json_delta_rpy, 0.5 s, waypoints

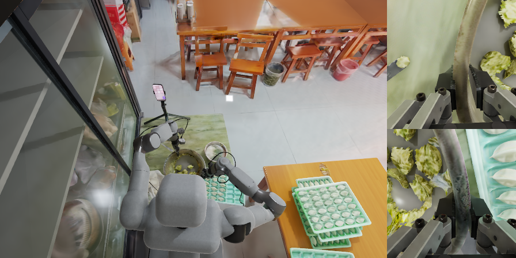R 369 -80 89, -3 42 -91, -34 -86 -39, 14. L 546 120 87, -24 -10 -97, -84 -48 26, 15. Camera -116 -40 1495, 54 3 -84, 7 -100 1

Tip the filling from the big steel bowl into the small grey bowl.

{"right": {"position": {"x": 8.0, "y": -2.2, "z": 34.2}, "rotation": {"roll": -0.8, "pitch": -1.3, "yaw": 1.0}, "grip": 0.00}, "left": {"position": {"x": 6.5, "y": -1.2, "z": 36.3}, "rotation": {"roll": -0.6, "pitch": -1.6, "yaw": 0.7}, "grip": 0.00}}
